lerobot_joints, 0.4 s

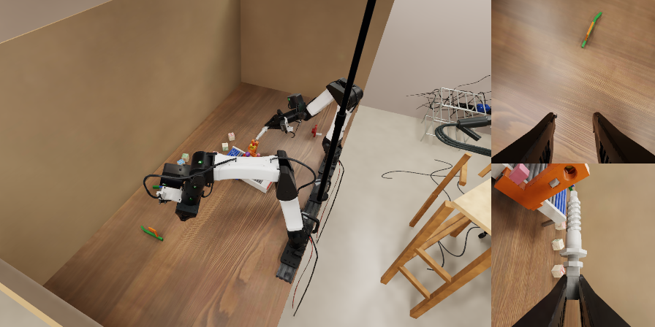R joints -23 85 27 25 -61 -105, 342 -234 145, 71 65 -26, 36 -1 93, 12. L joints 27 104 107 -73 0 3, 363 434 243, 31 14 -94, 41 -91 0, 36. Camera -65 832 1046, 31 -62 -72, -90 -44 0
{"right_j1.pos": -23.3, "right_j2.pos": 84.9, "right_j3.pos": 27.1, "right_j4.pos": 24.9, "right_j5.pos": -61.5, "right_j6.pos": -105.3, "right_grip.pos": 13, "left_j1.pos": 26.8, "left_j2.pos": 104.0, "left_j3.pos": 107.0, "left_j4.pos": -73.5, "left_j5.pos": 0.2, "left_j6.pos": 2.9, "left_grip.pos": 40}

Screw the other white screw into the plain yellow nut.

{"right_j1.pos": -22.7, "right_j2.pos": 86.8, "right_j3.pos": 24.4, "right_j4.pos": 30.1, "right_j5.pos": -62.2, "right_j6.pos": -104.6, "right_grip.pos": 0, "left_j1.pos": 26.8, "left_j2.pos": 104.0, "left_j3.pos": 107.0, "left_j4.pos": -73.5, "left_j5.pos": 0.2, "left_j6.pos": 2.9, "left_grip.pos": 41}
